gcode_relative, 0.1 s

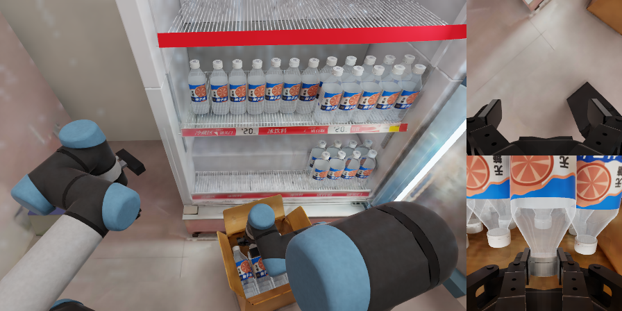R 326 -80 287, 15 4 -99, -24 97 0, 24. L 330 298 590, -2 0 -100, -69 -73 1, 85. Camera -59 0 1216, 67 -3 -74, -7 -100 -2

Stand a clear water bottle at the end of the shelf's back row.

T1 G91 G1 X-0.1 Y0.0 Z4.4 A0.1 B-0.4 C0.0 S0.0
